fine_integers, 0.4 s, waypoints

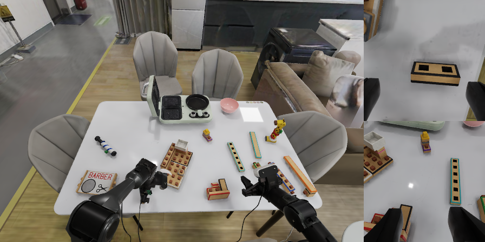R 239 -217 222, 78 23 -58, 28 -96 0, 43. L 264 216 71, 7 15 -99, -100 3 -7, 84. Camera -74 79 875, 69 -4 -73, -3 -100 2
23856,-21669,22191,-26582,-3856,-13665,4316,26439,21630,7131,-20818,21404,812,8391

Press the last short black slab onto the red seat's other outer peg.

23853,-21658,22192,-26588,-3846,-13665,4368,25117,22214,5941,-20842,21631,1875,8370
